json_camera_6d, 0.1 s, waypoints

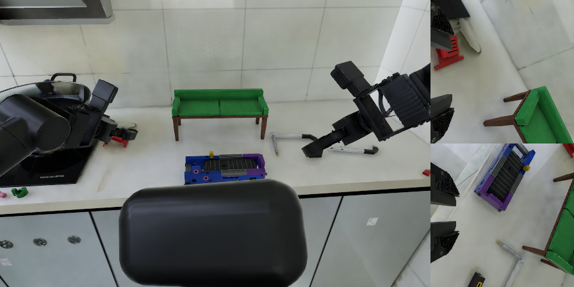R 252 12 693, -36 36 86, 82 -32 48, 22. L -301 -56 868, 13 -7 99, 89 45 -8, 62. Camera 562, 0 -83 -55
{"right": {"position": [0.252, 0.012, 0.693], "rotation": [-0.446, -0.878, 0.176, 0.818, -0.319, 0.479], "gripper": 0.022}, "left": {"position": [-0.301, -0.056, 0.868], "rotation": [0.438, -0.891, -0.122, 0.890, 0.448, -0.080], "gripper": 0.062}}

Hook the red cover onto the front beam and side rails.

{"right": {"position": [0.252, 0.013, 0.693], "rotation": [-0.446, -0.878, 0.176, 0.818, -0.320, 0.477], "gripper": 0.024}, "left": {"position": [-0.322, -0.053, 0.895], "rotation": [0.415, -0.908, -0.060, 0.909, 0.411, 0.067], "gripper": 0.063}}
